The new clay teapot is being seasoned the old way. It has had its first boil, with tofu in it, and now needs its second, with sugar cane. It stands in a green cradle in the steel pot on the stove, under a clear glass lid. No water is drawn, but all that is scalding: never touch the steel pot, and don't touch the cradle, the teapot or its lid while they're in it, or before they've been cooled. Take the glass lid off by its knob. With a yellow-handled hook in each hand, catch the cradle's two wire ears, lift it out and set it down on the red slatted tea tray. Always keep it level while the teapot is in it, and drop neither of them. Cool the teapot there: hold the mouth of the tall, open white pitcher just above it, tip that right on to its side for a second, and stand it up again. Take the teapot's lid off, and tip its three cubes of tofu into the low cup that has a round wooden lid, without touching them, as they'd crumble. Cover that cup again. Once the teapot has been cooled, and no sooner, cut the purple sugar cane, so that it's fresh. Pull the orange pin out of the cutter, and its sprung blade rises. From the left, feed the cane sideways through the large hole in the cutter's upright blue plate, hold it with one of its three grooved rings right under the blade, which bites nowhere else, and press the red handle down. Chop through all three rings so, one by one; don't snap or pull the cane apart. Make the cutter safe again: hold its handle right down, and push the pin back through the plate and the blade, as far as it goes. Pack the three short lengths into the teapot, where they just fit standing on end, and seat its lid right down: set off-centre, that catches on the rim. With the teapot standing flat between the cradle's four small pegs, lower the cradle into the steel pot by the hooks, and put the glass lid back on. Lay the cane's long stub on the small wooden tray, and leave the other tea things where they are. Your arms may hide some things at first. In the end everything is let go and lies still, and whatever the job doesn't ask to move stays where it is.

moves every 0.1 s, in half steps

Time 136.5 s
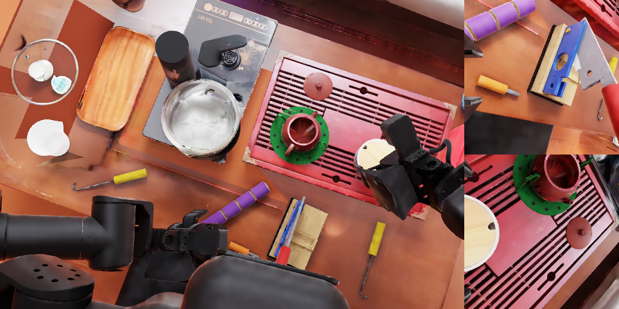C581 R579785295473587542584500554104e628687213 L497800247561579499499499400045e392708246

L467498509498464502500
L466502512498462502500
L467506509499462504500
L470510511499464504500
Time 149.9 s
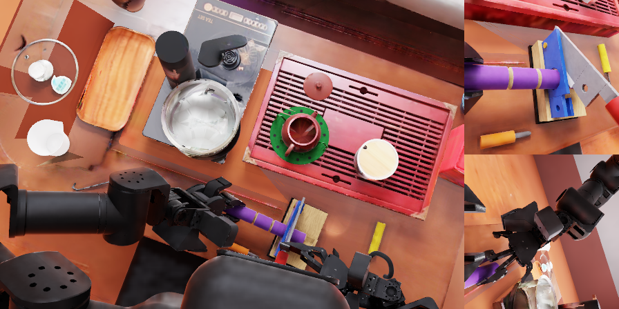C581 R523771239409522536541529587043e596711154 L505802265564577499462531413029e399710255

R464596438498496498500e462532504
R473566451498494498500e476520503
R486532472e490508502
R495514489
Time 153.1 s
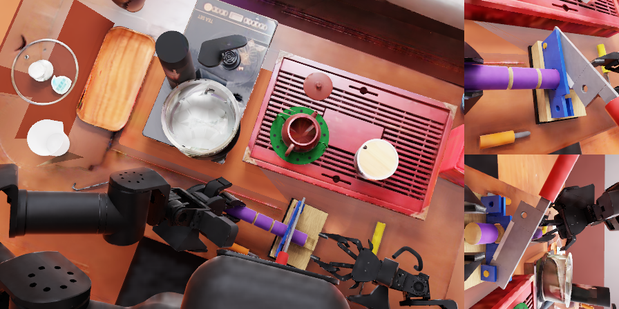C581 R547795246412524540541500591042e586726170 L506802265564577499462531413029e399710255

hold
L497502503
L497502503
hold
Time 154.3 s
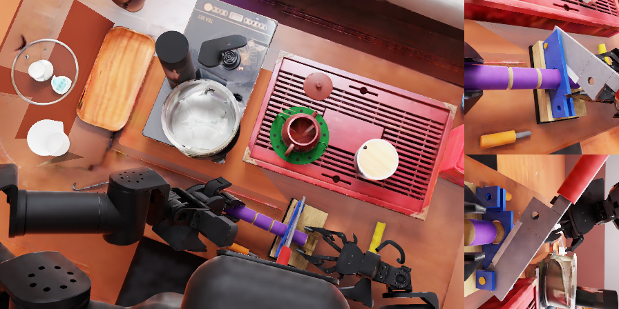C581 R540800249412524540542500591042e579731176 L505802265564577499462531413029e399710255

hold
hold
R502502498500498500478
R500502498500498500478
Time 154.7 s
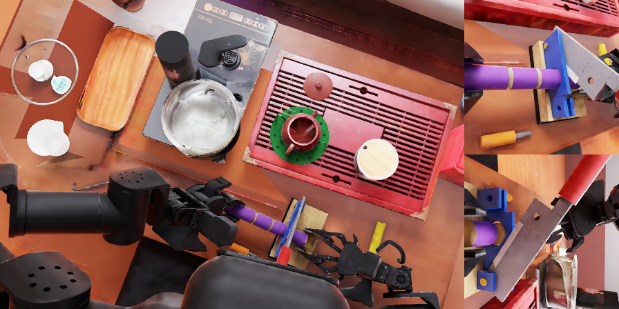C581 R540801249411524540541500591032e579731176 L505802265564577499462531413029e399710255

R500500500500500500486
R500500500500500500492
R500500500500500500492
R500500500500500500492
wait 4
R510496508501496496490e511496502
R537480529505490487490e539488508
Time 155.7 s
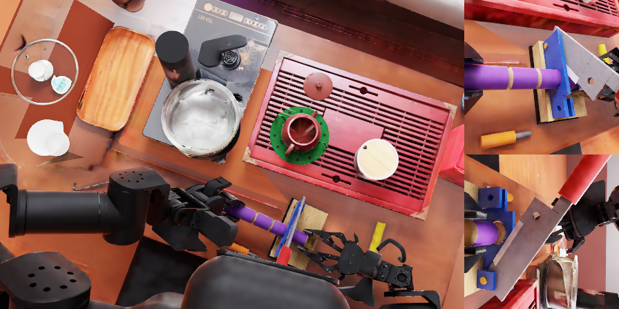C581 R542800250411526538539499592029e582730177 L505802265564577499462531413029e399710255

R570454558513482477490e574476518
R592426582521474467490e601462531
R589404587524466460490e615446536
R577392579521464456490e617430537
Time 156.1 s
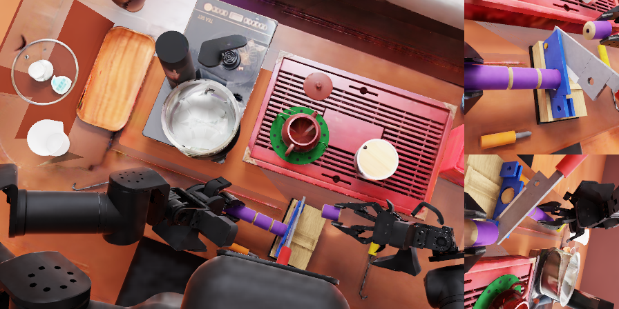C581 R559786264414544525519481596029e601721181 L505802265564577499462531413029e399710255

R559390563519466457490e606420534
R540402540516470462490e588420527
R524422523512476471490e564432523
R510452510506484482490e538456514
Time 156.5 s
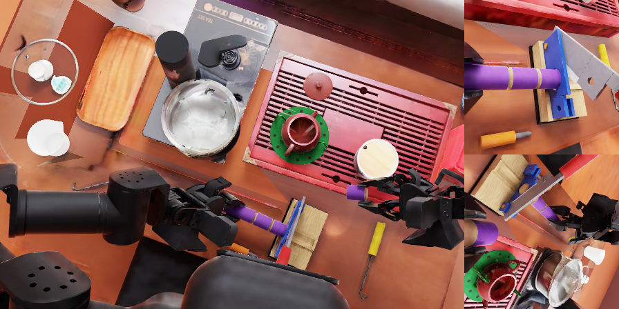C581 R567770272423561516497471596029e617708186 L505802265564577499462531413029e399710255

R503480503503492493490e514482507
R498496498
hold
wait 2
R494502499500498498490e498502502
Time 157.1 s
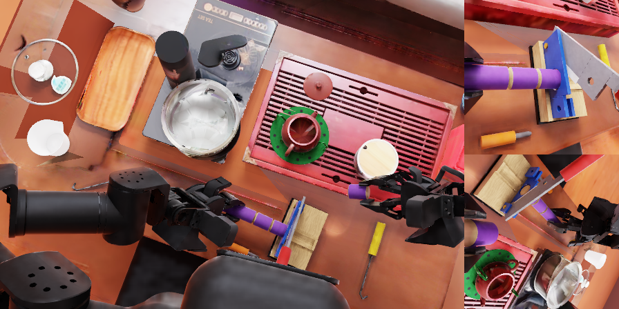C581 R568767272424563514493470595029e619706187 L505802265564577499462531413029e399710255

R478512501501490494490e495510515
R456524504503478485490e489522533
R437532510505466478490e481530551
R424532519508458474490e477532571
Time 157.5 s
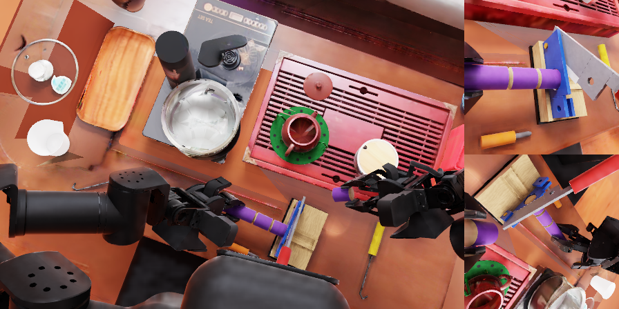C581 R559774272432574502471472591029e616710195 L505802265564577499462531413029e399710255

R423530532513454466490e474530586
R426524543519450457490e471522599
R433512558526448451490e467512610
R442496572529448448490e466500614
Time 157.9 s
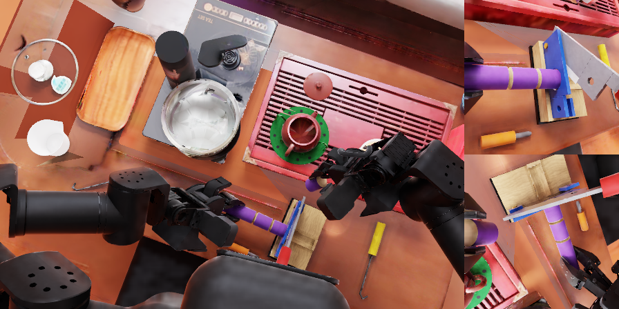C581 R547780280462592493433478571029e610714214 L505802265564577499462531413029e399710255

R457484583535452445490e464488615
R469470589537456447490e467476608
R476460587536462451490e470470595
R483456580534472458490e475468579
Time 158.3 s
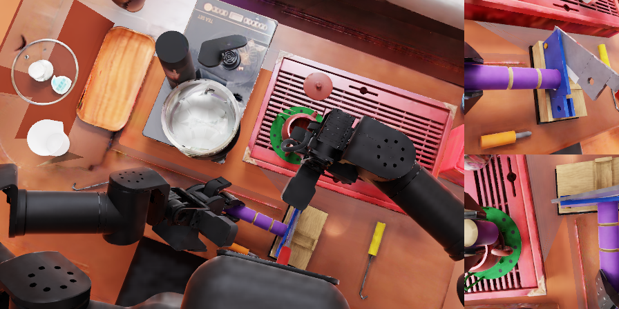C581 R542775297499599512411494544029e604710233 L505802265564577499462531413029e399710255

R487460560528480469490e482472557
R492472537518486482490e489480533
R495486515507494492490e495492515
R497496505
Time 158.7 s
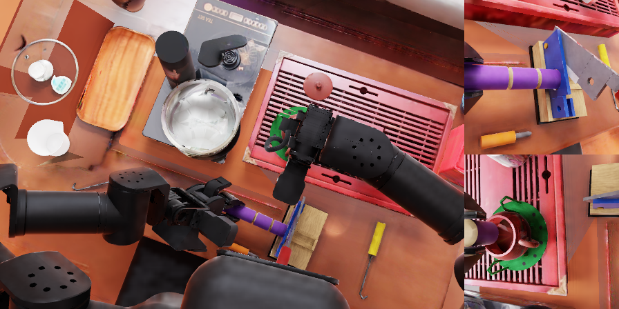C581 R541771304509597522407500537029e601707240 L505802265564577499462531413029e399710255

hold
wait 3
R500520502e496506499
R505562503e488516494
R506576499e486518493
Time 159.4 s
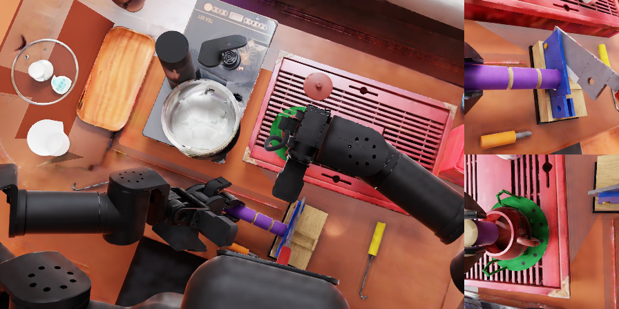C581 R541775305508597524407499537029e600708240 L505802265564577499462531413029e399710255

R506546490e493512495
R501512494
hold
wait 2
R499510496e499504496
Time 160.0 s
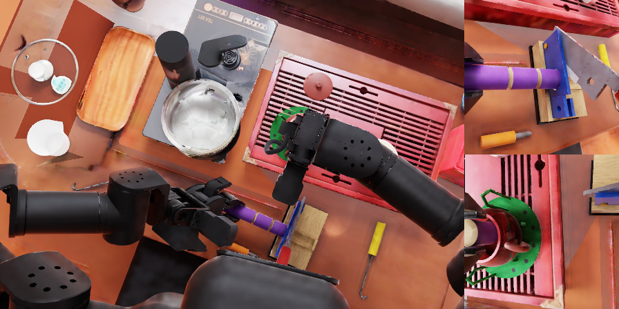C581 R541781304509597522407500537029e599709239 L505802265564577499462531413029e399710255

R502526489e498508492
R501530485e500510490
R504520489e501506494
R503508495
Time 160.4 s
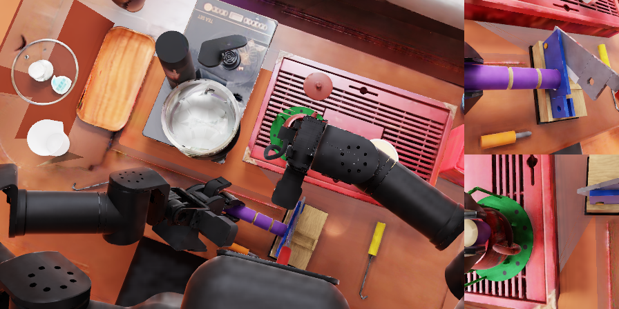C581 R541785302509597523407500537029e599711238 L505802265564577499462531413029e399710255

hold
hold
hold
R502502500500500500514
R502502500500500500514
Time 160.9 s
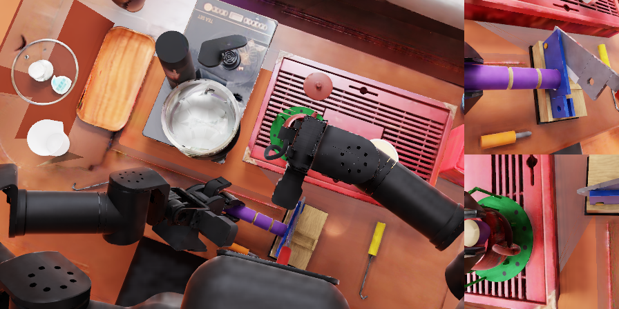C581 R541785302509597523407500537035e599711238 L505802265564577499462531413029e399710255

R502500500500500500511
hold
hold
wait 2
R500476500
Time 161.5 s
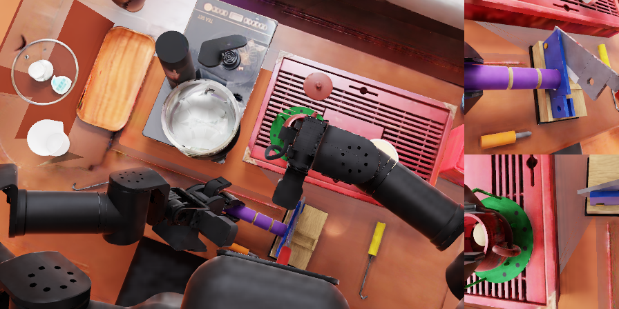C581 R542785302509597522407500537042e599711238 L505802265564577499462531413029e399710255

R500450500
R497458507
R498480509
R500496502
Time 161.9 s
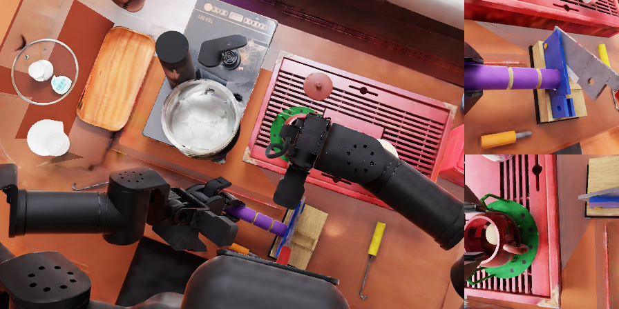C581 R541780302509597522407500537042e601710238 L505802265564577499462531413029e399710255

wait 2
R495500497498502502500e500502498
R483506479494504510500e499510488
R466516456486508521500e501520475
R450522433478512531500e501528461
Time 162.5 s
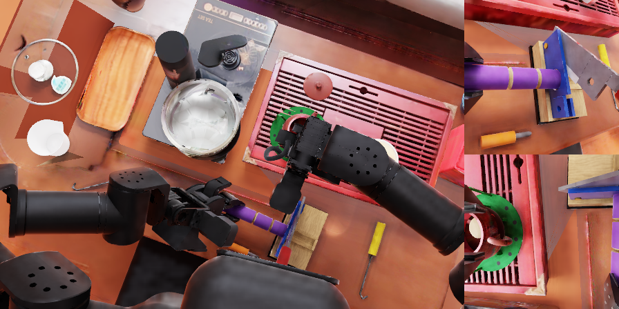C581 R536781296499599515409493541042e601712234 L505802265564577499462531413029e399710255

R441522419474516541500e500536447
R432516407470522548500e501540432
R430508397465526553500e503540420
R429496395461530556500e500538410
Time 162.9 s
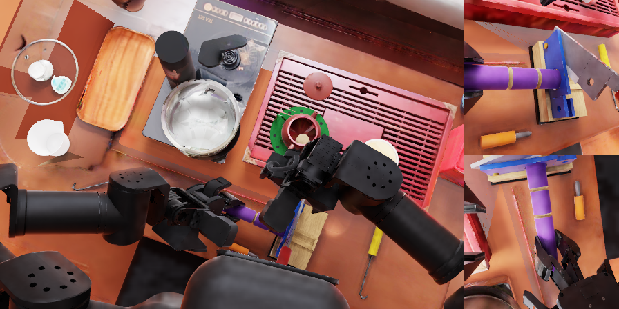C581 R522783277465593496423473558042e601719221 L505802265564577499462531413029e399710255

R436482397459536556500e500532400
R444470406457542557500e500526391
R458462415455546555500e501516385
R473458426456548553500e501506383
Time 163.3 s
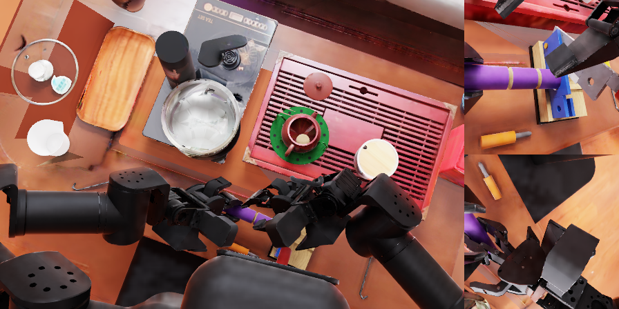C581 R511775260427568488458470586042e601723200 L505802265564577499462531413029e399710255

R490454437458550548500e502496383
R507456447457550545500e501484385
R519458455457550538500e500476389
R531466462458548532500e502466397
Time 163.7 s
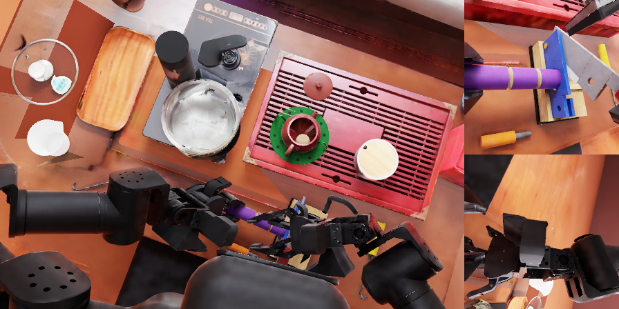C581 R511766252409542500494488599042e602721180 L505802265564577499462531413029e399710255

R535468465459544530500e502460407
R541476470462542525500e504456417
R541482472466538520500e504454425
R541486474469532515500e503456438
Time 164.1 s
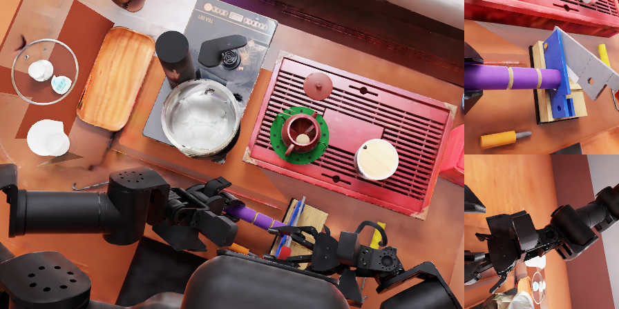C581 R520759246406525521527519594042e602712163 L505802265564577499462531413029e399710255

R536490478474526512500e503458450
R531492483479520509500e504464462
R521496485485514505500e502474473
R512498491490510502500e500482484
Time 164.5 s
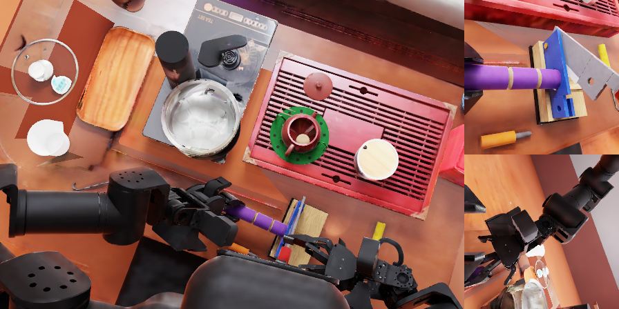C581 R525758244407523530537533587042e603706156 L505802265564577499462531413029e399710255

R505500495e500492492
hold
hold
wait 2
L518500490e511514495
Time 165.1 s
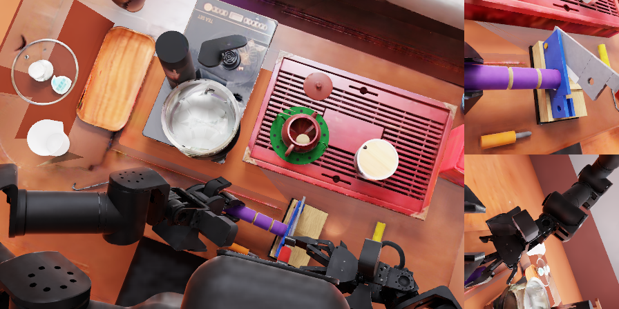C581 R525758243408523532538535586042e603705155 L505802265564577499462531413029e399710255

L554500474e531540483
L566496467e538548477
L536496480e521526485
L507500496
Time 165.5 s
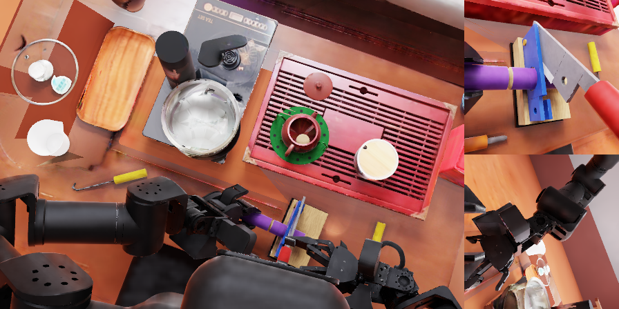C581 R525758243408523532538535586042e603705155 L514802261564577499462531413029e404717252

hold
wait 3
L503500497
L503500497
hold
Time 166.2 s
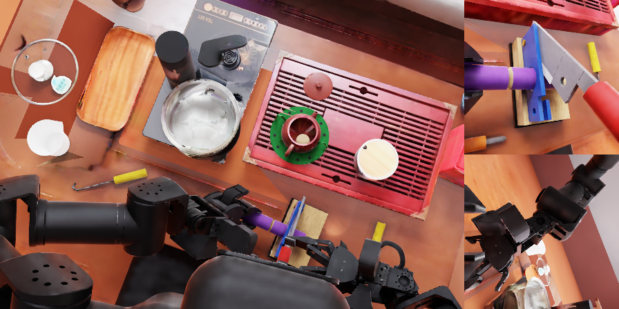C581 R525758243408523532538535586042e603705155 L515802261564577500462531413029e405717252

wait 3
R502512500e496506501
R500542492504502499500e484516500
R493580479505504497500e469528499
R479602460503504497500e459536499
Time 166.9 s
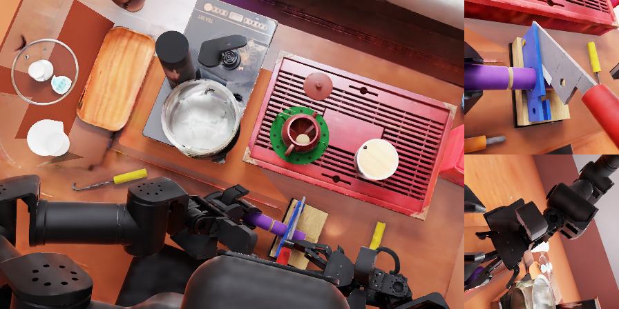C581 R525767241409522535540530586042e599709155 L515802261564577500462531413029e405717252

R467602446502500498500e455536500
R462594439498496498500e460532503
R471566451498494498500e472522504
R486532472e488510503
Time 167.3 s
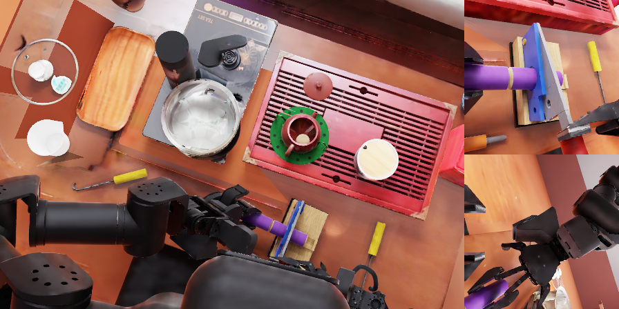C581 R519780233409522534539529587042e592714155 L514802261563577499462531413029e405717252

R495514489
R499508494
R499506494
R499506494
R499506496
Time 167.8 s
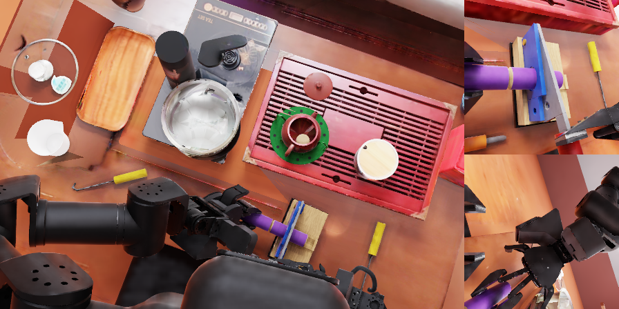C581 R519781232408523533539529587042e592714155 L514802261564577499462531413029e405717252

R499506496
R500504498
hold
R509506504502500498500e498502502
